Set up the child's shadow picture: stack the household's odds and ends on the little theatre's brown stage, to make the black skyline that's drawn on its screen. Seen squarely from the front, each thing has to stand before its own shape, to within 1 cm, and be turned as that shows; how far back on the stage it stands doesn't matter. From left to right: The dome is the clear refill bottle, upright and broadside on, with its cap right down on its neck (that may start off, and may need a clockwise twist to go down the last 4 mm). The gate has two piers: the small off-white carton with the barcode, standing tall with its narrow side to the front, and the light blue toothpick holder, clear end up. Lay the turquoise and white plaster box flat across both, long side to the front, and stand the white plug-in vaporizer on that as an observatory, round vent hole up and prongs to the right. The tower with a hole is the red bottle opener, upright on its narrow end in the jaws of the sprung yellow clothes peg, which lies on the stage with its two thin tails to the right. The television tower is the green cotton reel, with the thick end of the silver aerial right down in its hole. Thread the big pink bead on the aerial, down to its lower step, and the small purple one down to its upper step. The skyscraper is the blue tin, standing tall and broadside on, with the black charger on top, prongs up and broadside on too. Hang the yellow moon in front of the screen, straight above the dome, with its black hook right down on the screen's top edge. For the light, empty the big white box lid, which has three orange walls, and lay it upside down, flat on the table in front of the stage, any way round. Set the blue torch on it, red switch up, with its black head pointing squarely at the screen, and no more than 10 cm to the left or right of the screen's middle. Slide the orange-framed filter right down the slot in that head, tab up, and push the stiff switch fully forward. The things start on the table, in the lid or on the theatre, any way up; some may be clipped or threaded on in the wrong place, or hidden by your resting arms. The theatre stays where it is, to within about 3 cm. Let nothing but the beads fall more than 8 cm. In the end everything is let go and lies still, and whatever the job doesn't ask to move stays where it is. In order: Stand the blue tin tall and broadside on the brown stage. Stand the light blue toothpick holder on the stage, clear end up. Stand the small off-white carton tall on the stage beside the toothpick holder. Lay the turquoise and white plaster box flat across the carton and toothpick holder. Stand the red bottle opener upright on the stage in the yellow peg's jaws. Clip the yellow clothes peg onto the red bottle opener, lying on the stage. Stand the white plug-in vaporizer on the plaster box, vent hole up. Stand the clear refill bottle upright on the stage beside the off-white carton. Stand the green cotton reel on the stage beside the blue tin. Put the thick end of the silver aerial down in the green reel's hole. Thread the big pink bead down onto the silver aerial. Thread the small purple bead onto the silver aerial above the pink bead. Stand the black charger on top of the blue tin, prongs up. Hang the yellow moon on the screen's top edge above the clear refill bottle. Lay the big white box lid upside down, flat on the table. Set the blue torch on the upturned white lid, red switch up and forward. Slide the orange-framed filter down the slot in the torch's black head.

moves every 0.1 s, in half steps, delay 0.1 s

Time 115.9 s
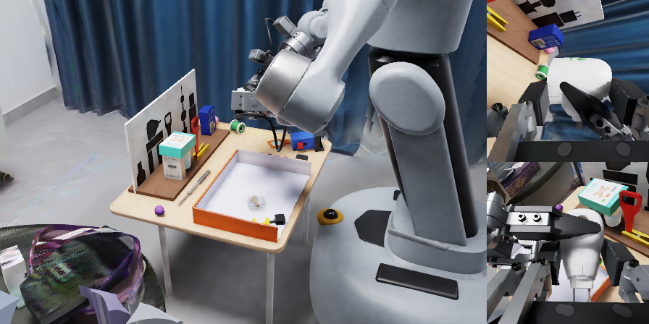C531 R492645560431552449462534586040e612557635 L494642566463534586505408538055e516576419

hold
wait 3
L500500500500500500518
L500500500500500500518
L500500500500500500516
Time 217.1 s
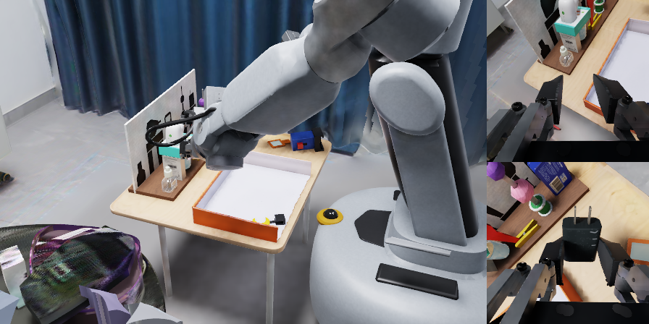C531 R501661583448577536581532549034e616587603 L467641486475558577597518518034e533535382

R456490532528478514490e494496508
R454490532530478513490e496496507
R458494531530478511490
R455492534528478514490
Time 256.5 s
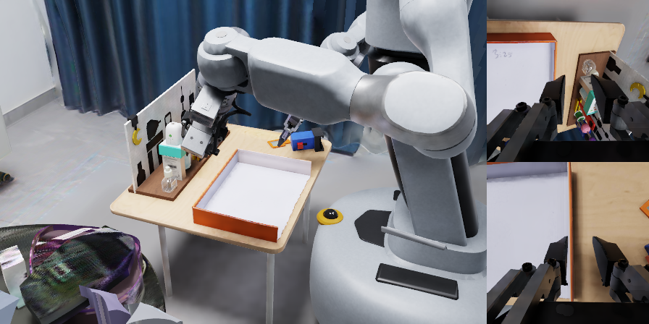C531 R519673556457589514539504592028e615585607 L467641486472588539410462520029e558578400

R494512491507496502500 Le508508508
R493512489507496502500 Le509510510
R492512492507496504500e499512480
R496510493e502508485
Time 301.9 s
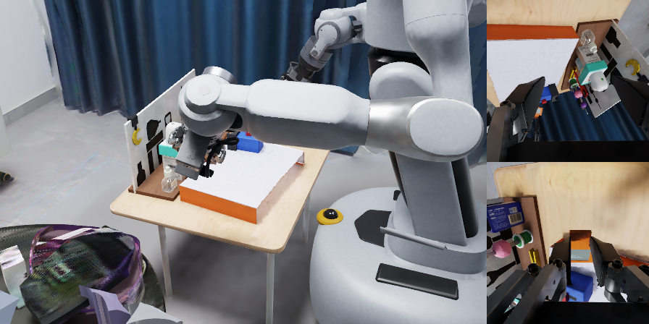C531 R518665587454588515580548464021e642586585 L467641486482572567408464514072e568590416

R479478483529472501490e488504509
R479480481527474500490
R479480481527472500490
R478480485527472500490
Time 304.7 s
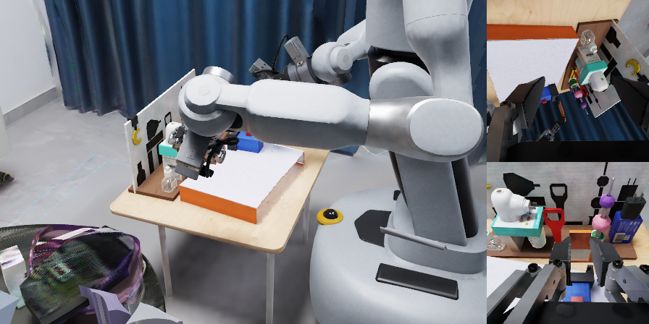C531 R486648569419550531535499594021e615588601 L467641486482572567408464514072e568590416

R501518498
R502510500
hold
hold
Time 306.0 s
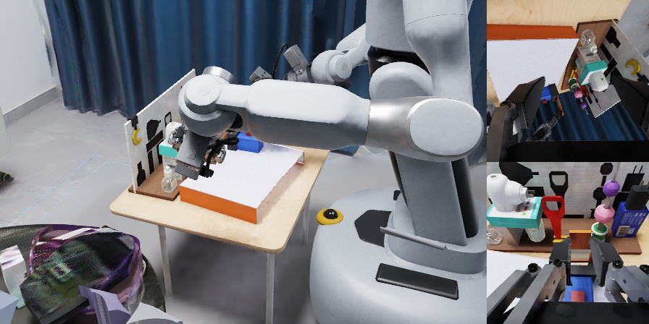C531 R486654569419550530534499594021e615589600 L467641486482572567408464514072e568590416

R500510498
R500504498
hold
hold
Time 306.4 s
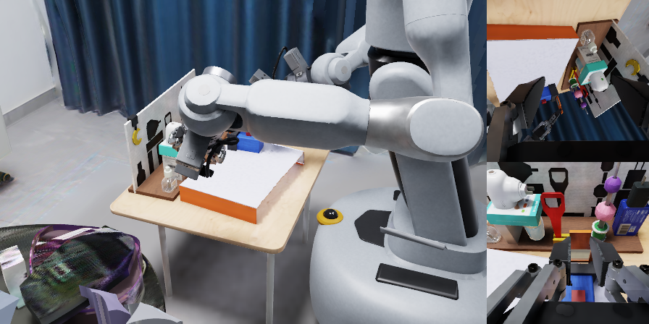C531 R486655569419550530534499594021e615589600 L467641486482572567408464514072e568590416

hold
R498514499
R498528499496498501490
R500524502
R503522505
R501522504
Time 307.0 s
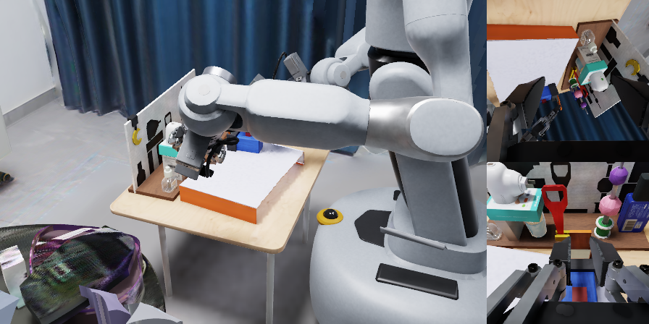C531 R486659568418550528533501594021e614590599 L467641486482572567408464514072e568590416

R500522502
R500514502
R500512502
R500514502
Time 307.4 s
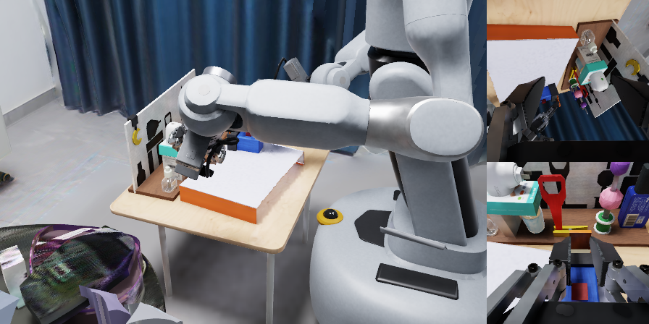C531 R486663568418550528533501594021e614590599 L467641486482572567408464514072e568590416

R500516500
R500512500
R498510500
R498506500500500500516
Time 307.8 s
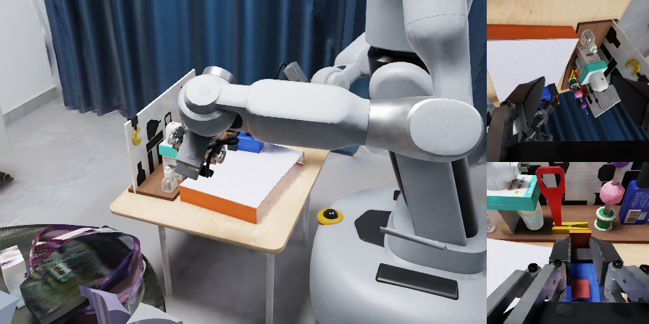C531 R486665568418551528533501594021e614590598 L467641486482572567408464514072e568590416

R500502500500500500516
R500500502500500500512
hold
hold
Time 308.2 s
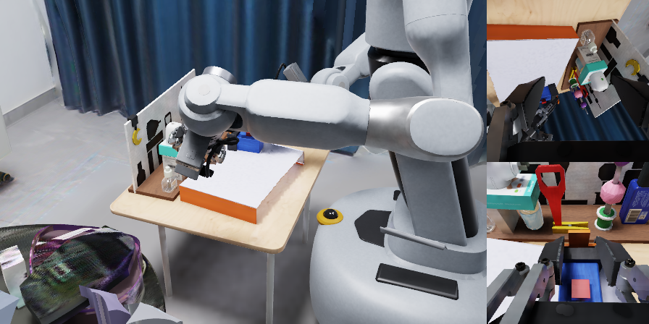C531 R486665568418550528533501594036e614590598 L467641486482572567408464514072e568590416

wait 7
R516492496
R531482490
R546476509
R549470529498498499500
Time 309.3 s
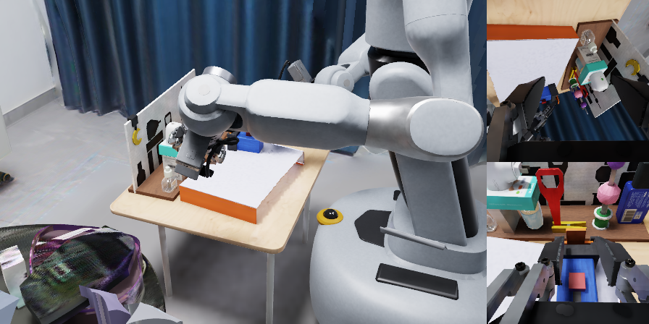C531 R490663568418550528533501594036e616589600 L467641486482572567408464514072e568590416

R540474537
R531472540498498499500
R532474546496496499500
R533472560498498499500e544452545
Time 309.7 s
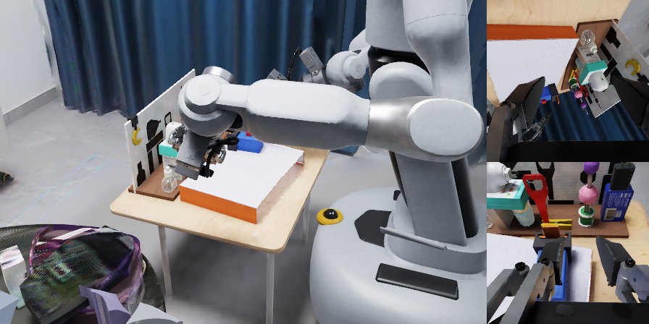C531 R498658576418552526532503595036e624582608 L467641486482572567408464514072e568590416

R533474558496498499500e543452539
R531474558496498499500
R530476563498498499500
R527476559496496499500
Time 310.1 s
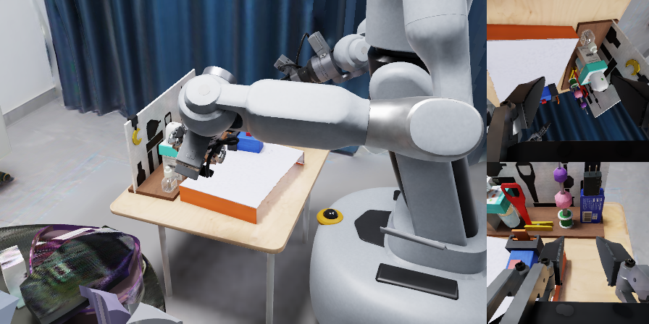C531 R504653589419553523530505595036e631571618 L467641486482572567408464514072e568590416

R528476561
R528476563498498499500
R529478559
R528478563498498499500
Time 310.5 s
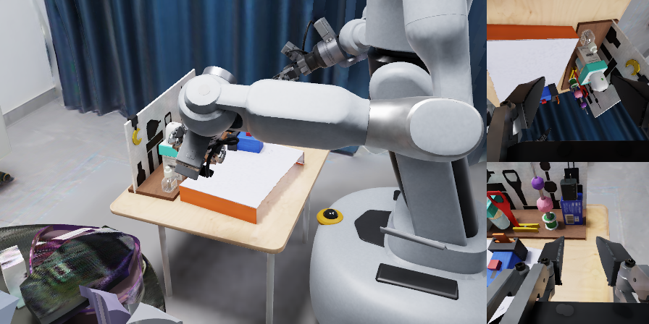C531 R510648601418555520528508596036e636557627 L467641486482572567408464514072e568590416

R526482555497496497500
R516486537e514462513
R513488528e512474507
R515492525
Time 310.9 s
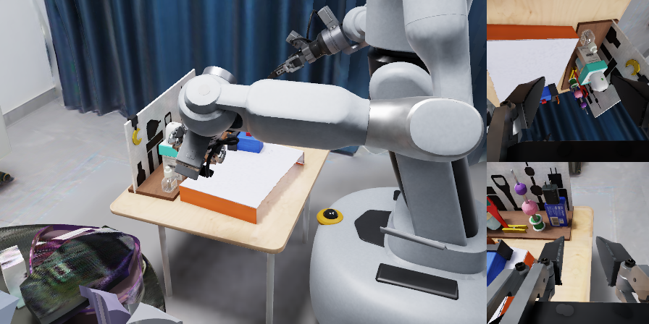C531 R514644611419556517526509596036e638546633 L467641486482572567408464514072e568590416

R514492532500500500500
R512494524
R512496522
R508498516500500498500
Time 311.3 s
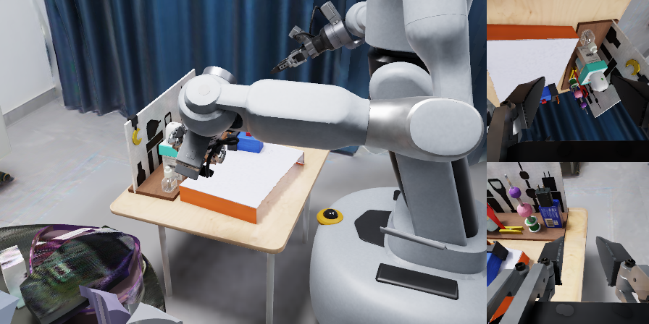C531 R516642616419556517526509596036e638540635 L467641486482572567408464514072e568590416

R508498515
R508498515
R507498513
R507498513500498498500
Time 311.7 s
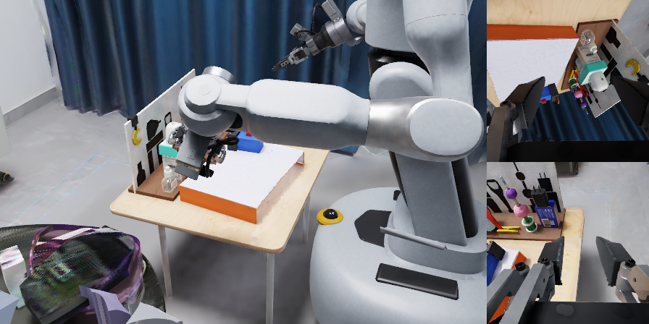C531 R518642619419556516526510596036e638537636 L467641486482572567408464514072e568590416

R506500509
R503500505
hold
hold
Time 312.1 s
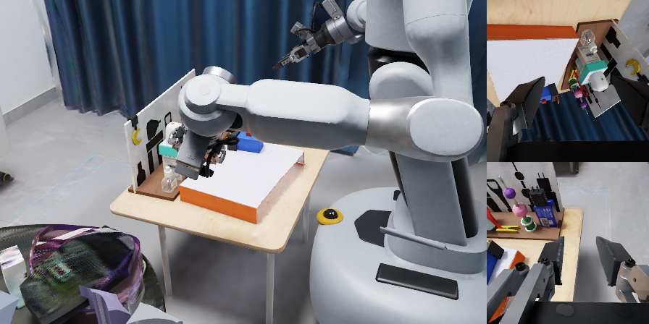C531 R518641620419557516525510596036e638535637 L467641486482572567408464514072e568590416

hold
hold
hold
hold
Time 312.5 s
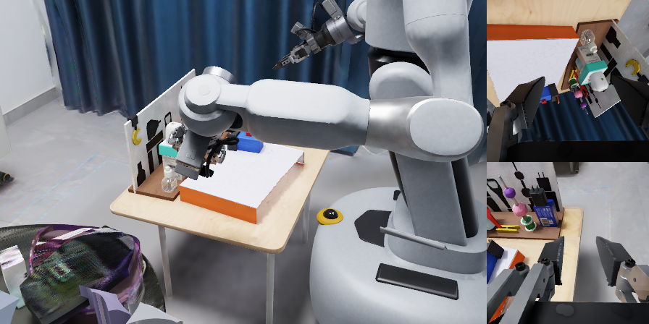C531 R518641620419557516525510596036e638535637 L467641486482572567408464514072e568590416

hold
hold
hold
hold
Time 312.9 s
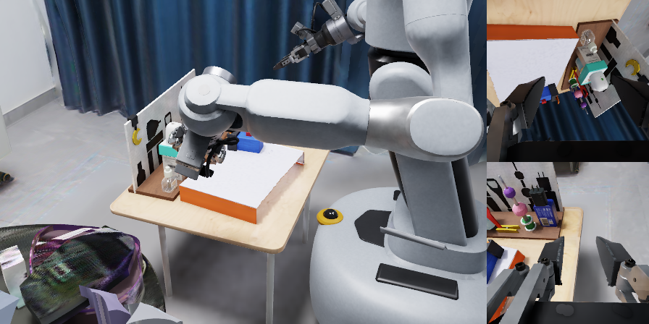C531 R518641620419557516525510596036e638535637 L467641486482572567408464514072e568590416

hold
hold
hold
hold
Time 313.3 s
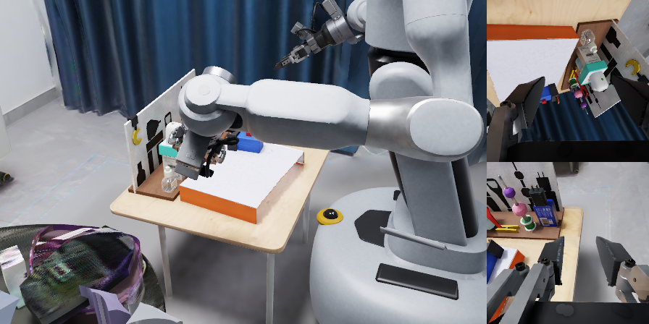C531 R519641620419557516525510596036e638535637 L467641486482572567408464514072e568590416

done
